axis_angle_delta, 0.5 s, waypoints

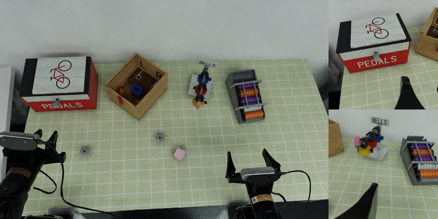R 173 -297 176, 95 0 -30, 2 -100 8, 100. L 228 273 261, 86 -9 -51, -14 -99 -7, 35. Camera -1 -7 909, 41 -6 -91, -5 -100 4

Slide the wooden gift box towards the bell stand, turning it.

left position: 10.7 -4.6 1.6; rotation: 0.28 0.77 -0.57 19.4; gripper: 3.4
